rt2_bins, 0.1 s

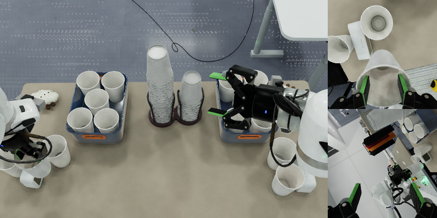R 455 -109 435, 44 86 -26, -52 1 -85, 89. L 384 388 232, 0 0 -100, -23 -97 0, 56. Camera 0 -4 1058, 55 1 -83, 0 -100 -2

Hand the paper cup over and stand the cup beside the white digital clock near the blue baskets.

0 128 128 128 128 128 128 0 128 127 128 128 128 128 94
